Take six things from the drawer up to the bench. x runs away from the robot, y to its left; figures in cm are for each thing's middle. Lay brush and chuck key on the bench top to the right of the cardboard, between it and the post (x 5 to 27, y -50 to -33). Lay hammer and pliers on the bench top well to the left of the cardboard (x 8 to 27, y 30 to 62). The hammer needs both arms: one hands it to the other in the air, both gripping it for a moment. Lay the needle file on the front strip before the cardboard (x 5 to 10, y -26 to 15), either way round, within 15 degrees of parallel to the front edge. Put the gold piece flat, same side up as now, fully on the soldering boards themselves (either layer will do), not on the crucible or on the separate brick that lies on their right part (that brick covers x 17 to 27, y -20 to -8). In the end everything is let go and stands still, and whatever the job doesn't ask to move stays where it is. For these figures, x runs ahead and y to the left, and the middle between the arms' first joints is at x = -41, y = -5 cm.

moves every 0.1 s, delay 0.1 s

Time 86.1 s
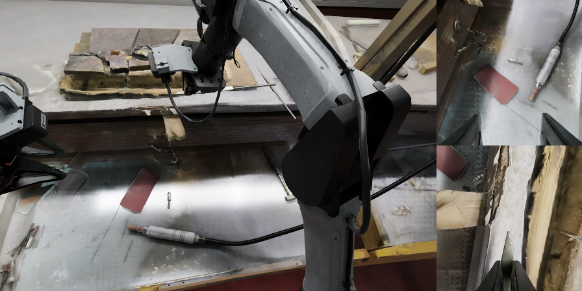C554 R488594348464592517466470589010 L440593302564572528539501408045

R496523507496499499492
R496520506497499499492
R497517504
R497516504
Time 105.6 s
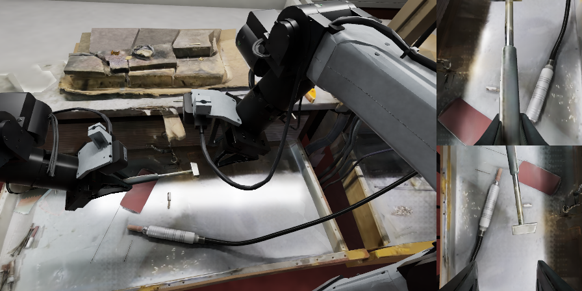C554 R503589305453588489484503599045 L463610303570569521530499405013

R503487496504496503500 L465480505503485500490
R502491494502497503500 L462478505503483500490
R502492494502497502500 L461475507504482501490
R502492495502498502500 L460472509504481501490
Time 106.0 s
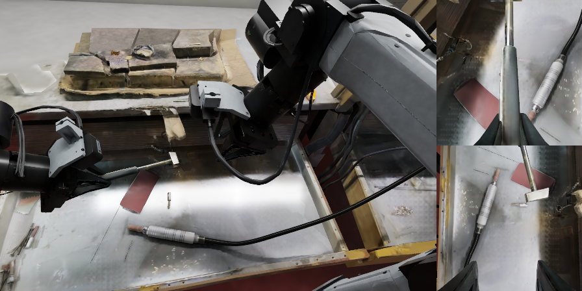C554 R504587306452587491482501598045 L453607303566569530543498410013

R502492495502498502500 L462473509504482501490
R502492496502499502500 L460474509504481501490
R501493497 L459474508503481501490
R500496498 L460473508503481501490
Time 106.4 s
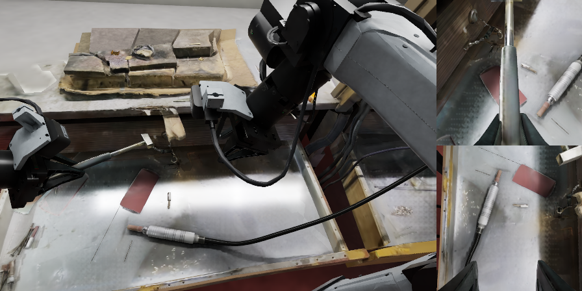C554 R505585305451587491481499598045 L441602305560568543559499419013

L458473509503481502490
L456473509502481502490
L456474509502481502490
L455478510501480503490
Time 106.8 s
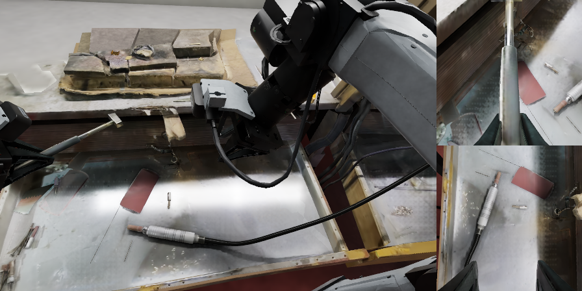C554 R505584304451587492481498598045 L429596307551567554573501431013

L454482511499479502490
L453484512499479502490
L450486514499479502490
L449487514499478502490
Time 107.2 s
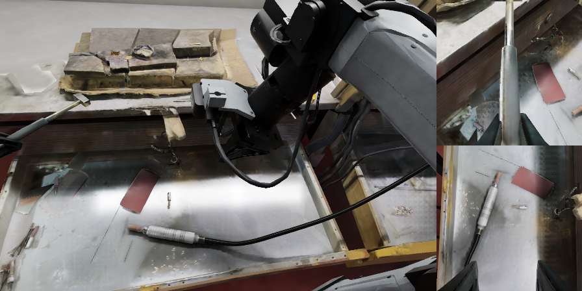C554 R505584304451587492481498598045 L417591310540567563584501445013

L451487514499479502490
L451487514499478501490
L449488515499477501490
L451489515499478502490
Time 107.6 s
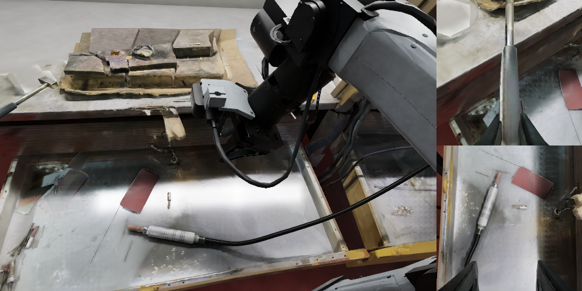C554 R505584304451587492481498598045 L404588315528567568592501461013

L450490515498477502490
L449490516498476502490
L450490514499477502490
L449492514498476502490
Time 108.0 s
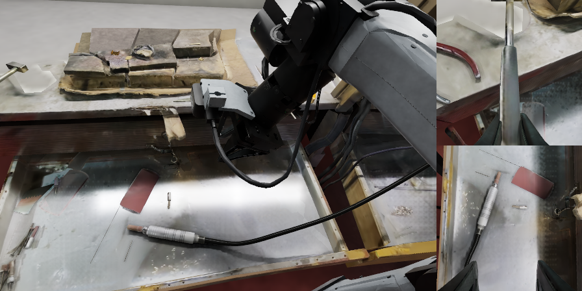C554 R505584304451587492481498598045 L393586321515568571598501479013

L447492516498475502490
L449492516499476502490
L448495516499475502490
L448496518499475502490
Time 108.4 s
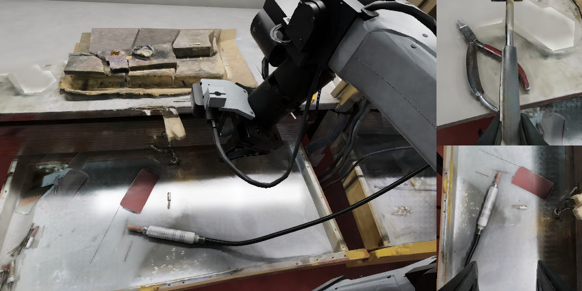C554 R505584304451587492481498598045 L381586326502570571600500497013

L450496517499476503490
L451500518499476503490
L451502519499476503490
L452502519499476504490
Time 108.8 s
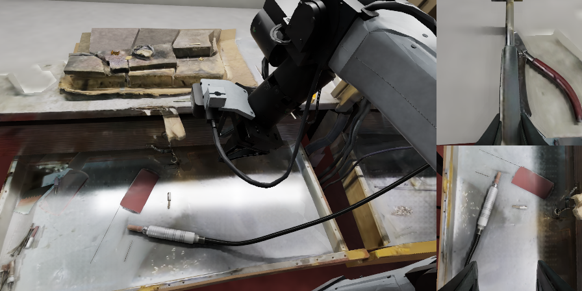C554 R505584304451587492481498598045 L369588333489572569599499517013

L465500513499481504490
L472501510500485504490
L474501509500487505490
L474502510500488505490
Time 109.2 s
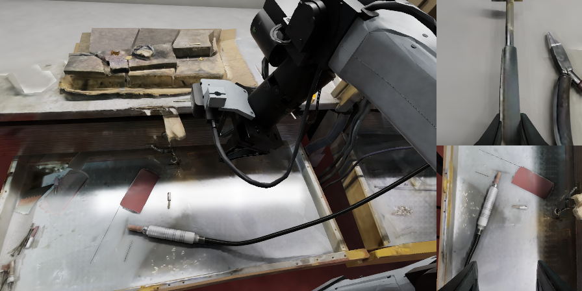C554 R505584304451587492481498598045 L361593337479574565595500531013

L477504508500489505490
L480501508500490505490
L482498506500491505490
L482496506501492505490
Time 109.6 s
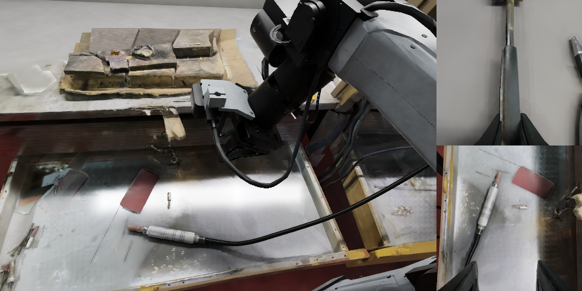C554 R505585304451587492481499598045 L357597339475575562593500536013

L483496505501492505490
L483497505501492505490
L483498505500492504490
L484498504500493504490
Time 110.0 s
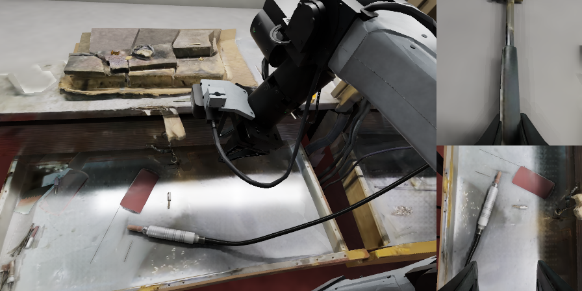C554 R505585304451587492481499598045 L355598340473574561592501539013

L486497502500494504490
L489497501500494504490
L489497501499494504490
L489497500499494504490
L489497500500495504490
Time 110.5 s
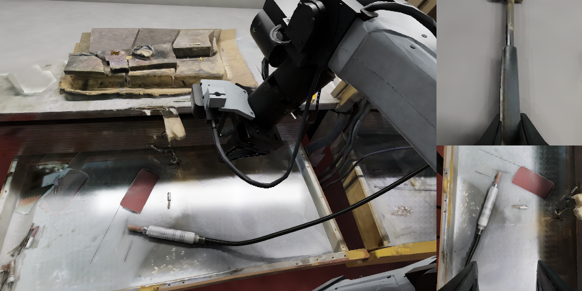C554 R505585304451587492481499598045 L354598341472574561591501540013

L491497500500495503490
L493497500500497502490
L496497500
L498497500
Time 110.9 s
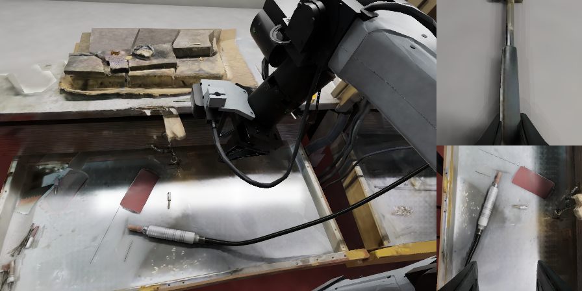C554 R505585304451587492481499598045 L352598341468574559590504544013

L500497500
L500497501
L500497501
L500498500
hold
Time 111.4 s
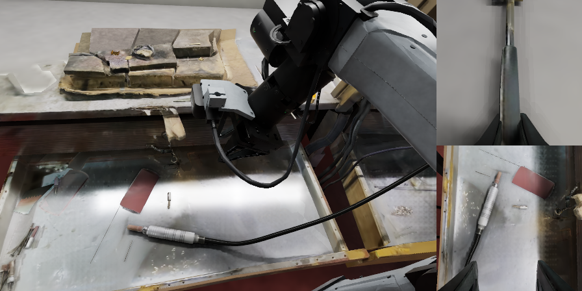C554 R505585304451587492481499598045 L351597341467573559589504545013

hold
hold
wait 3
L501501500500500500521
L501501500500500500521
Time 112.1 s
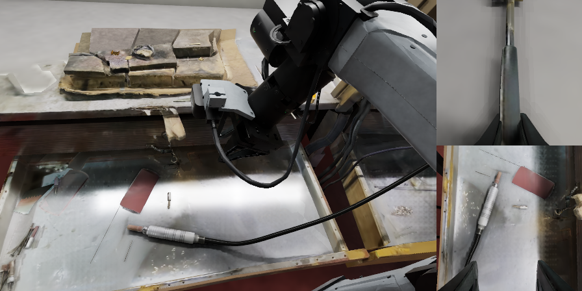C554 R505585304451587492481499598045 L351597341467573560589504545015

L501501499500500500516
hold
L501502499
L502502499
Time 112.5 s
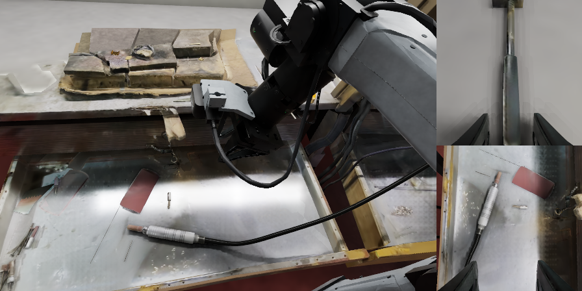C554 R505585304451587492481499598045 L351597341467573560589504545033

L502489498
L503476497
L507455492503500501508
L507435491507500505508
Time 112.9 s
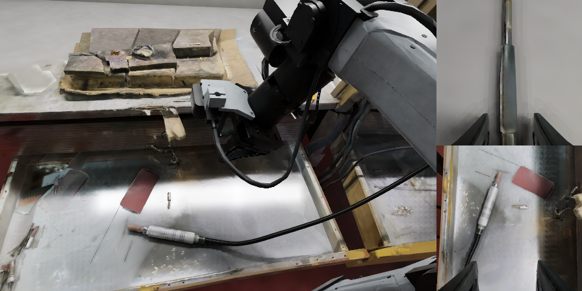C554 R505585304451587492481499598045 L353596340468575558590504544035

L517434478507500505512
L523424471510500506509
L520439475508500505500
L513465485505500503500
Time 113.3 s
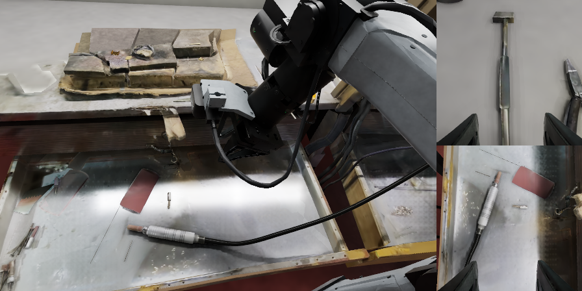C554 R505585304451587492481499598045 L358578335465570563590505544049

L504495493
L501510496498500497500
L500507497
L500505497
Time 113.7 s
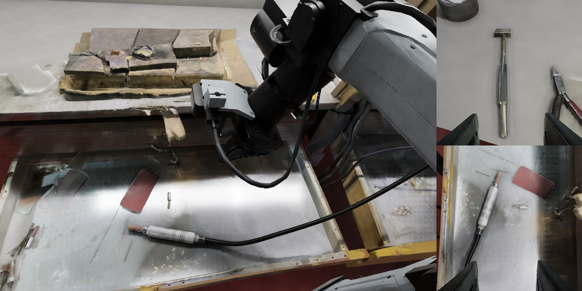C554 R505585304451587492481499598045 L360572332464567565590505544049

L499505497
L499503498
L498502498
L499502498
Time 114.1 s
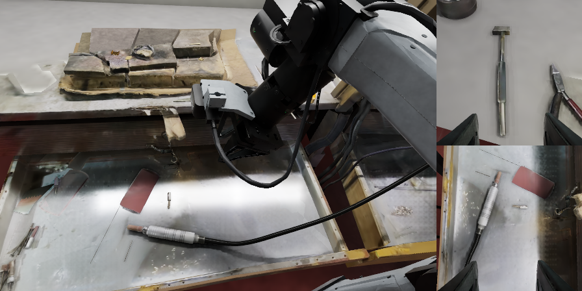C554 R505585304451587492481499598045 L360573332465568565590505543049

hold
hold
hold
hold
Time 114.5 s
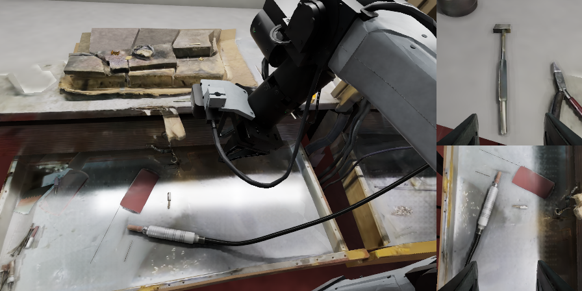C554 R505585304451587492481499598045 L360573332465568565590504544049

hold
hold
hold
hold
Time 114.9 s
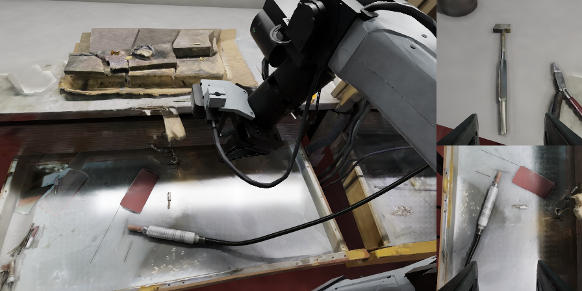C554 R505585304451587492481499598045 L360573332465568564590504544049

hold
hold
hold
hold
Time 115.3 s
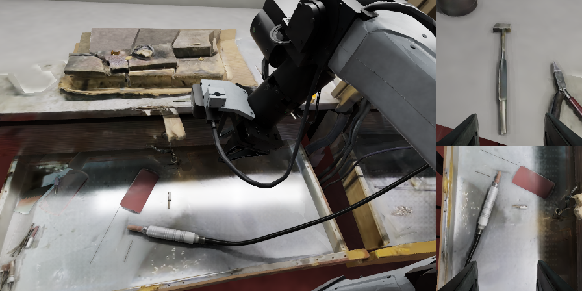C554 R505585304451587492481499598045 L360574332465568564590504544049

hold
hold
hold
hold
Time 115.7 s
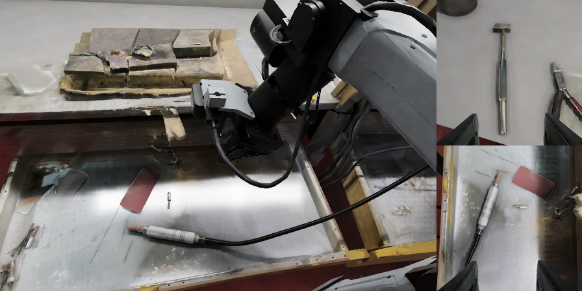C554 R505585304451587492481499598045 L360574332465568564590504544049

done
